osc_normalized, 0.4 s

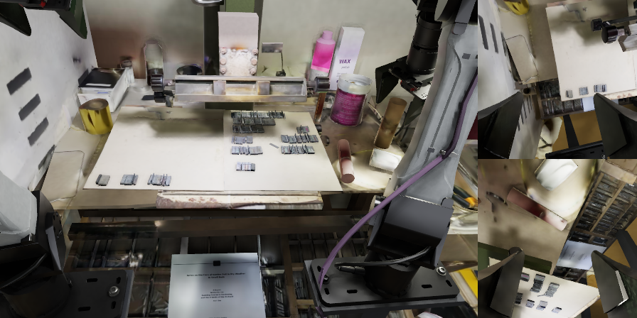R 356 -397 200, 15 -18 -97, -95 -29 -9, 83. L 290 242 378, 68 -19 -71, -23 -97 4, 87. Camera -252 25 544, 78 -11 -61, -10 -99 5

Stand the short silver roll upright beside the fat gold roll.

[0.077, -0.147, -0.261, 0.075, 0.051, -0.428, -0.89, 0.020, -0.060, 0.003, -0.025, -0.105, -0.107, -1.00]
